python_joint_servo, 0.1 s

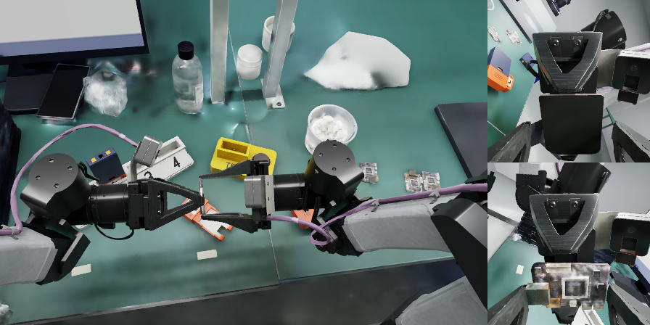R joints 27 93 25 67 -60 -30, 239 -29 198, 7 100 -1, 87 -6 49, 55. L joints -31 100 33 67 63 -60, 236 -7 199, -7 -100 0, -50 3 87, 56. Camera -1 -1 707, 49 -15 -86, -16 -98 8
right.servo_j([0.464, 1.618, 0.434, 1.172, -1.040, -0.525])
right.gripper.move(0.055)
left.servo_j([-0.543, 1.745, 0.572, 1.173, 1.099, -1.050])
left.gripper.move(0.056)

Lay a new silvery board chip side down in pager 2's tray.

right.gripper.move(0.050)
left.gripper.move(0.031)
